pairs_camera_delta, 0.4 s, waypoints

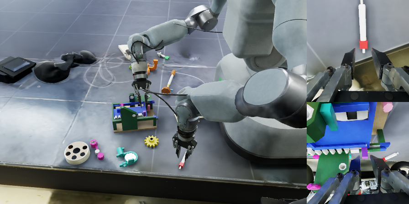R -47 17 1150, 10 99 -5, 99 -10 11, 19. L 117 226 988, -2 76 65, 88 31 -35, 28. Camera 873, 0 -76 -65

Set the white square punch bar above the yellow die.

R: position x=+0 y=+0 z=+0 grip=+1 | L: position x=+0 y=+33 z=+24 rotation rx=-1.7 ry=-1.8 rz=-2.7 grip=+1
